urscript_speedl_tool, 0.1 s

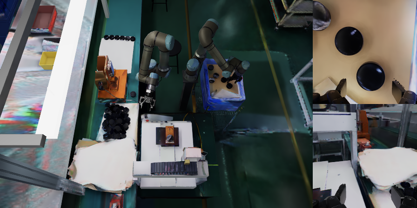R -92 1697 798, -25 34 -91, -97 0 26, 73. L 769 1888 1191, -10 99 0, 99 10 0, 75. Camera 1963, 0 89 45, 100 0 0

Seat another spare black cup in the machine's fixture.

speedl(in_tool([0.000, 0.000, 0.000, 0.00, 0.00, 0.00]), a=5) # right
rq_move(44) # right
speedl(in_tool([0.048, -0.044, -0.003, -0.02, 0.00, 0.01]), a=5) # left
rq_move(40) # left
